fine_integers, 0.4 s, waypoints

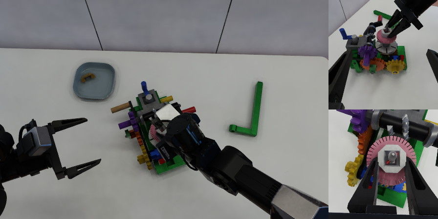R 310 10 158, 53 48 -70, 66 -75 -1, 32. L 247 177 263, 41 -88 -22, -91 -42 -1, 97. Camera 71 4 894, 38 1 -93, 3 -100 0
31036,1028,15768,-24923,-9372,-10446,3206,24725,17659,26266,17199,-11032,13750,9676

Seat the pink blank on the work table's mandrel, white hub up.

30948,1033,14589,-24981,-9436,-10315,3044,24713,17666,26286,17192,-11031,13755,9679
